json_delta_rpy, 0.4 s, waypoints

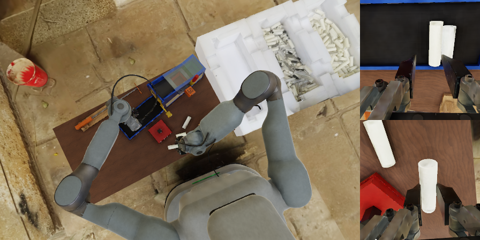R 258 84 225, 5 31 -95, -98 21 2, 19. L 484 235 241, 0 0 -100, -31 95 0, 32. Camera 275 58 1493, 8 -4 -100, -38 -92 0

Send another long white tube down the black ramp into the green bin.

{"right": {"position": {"x": 55.7, "y": 0.8, "z": 83.1}, "rotation": {"roll": 4.0, "pitch": 6.5, "yaw": -13.7}, "grip": 0.00}, "left": {"position": {"x": -3.2, "y": 4.4, "z": -36.1}, "rotation": {"roll": 0.2, "pitch": 0.3, "yaw": -0.2}}}
